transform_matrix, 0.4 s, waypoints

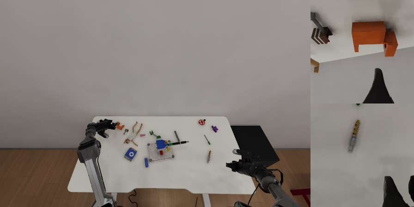R 221 -357 184, 41 0 -91, -16 -98 -8, 23. L 583 435 78, 67 -36 -66, 48 87 2, 46. Camera -49 76 1019, 67 2 -75, 1 -100 -2
right matrix: 0.896 -0.161 0.413 0.221 -0.179 -0.984 0.005 -0.357 0.406 -0.078 -0.911 0.184; gripper: 0.023
left matrix: -0.567 0.484 0.666 0.583 0.329 0.875 -0.355 0.435 -0.755 0.018 -0.656 0.078; gripper: 0.046

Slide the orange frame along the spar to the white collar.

right matrix: 0.896 -0.162 0.414 0.221 -0.180 -0.984 0.004 -0.357 0.407 -0.079 -0.910 0.184; gripper: 0.024
left matrix: -0.587 0.460 0.666 0.585 0.313 0.888 -0.338 0.437 -0.747 0.011 -0.665 0.069
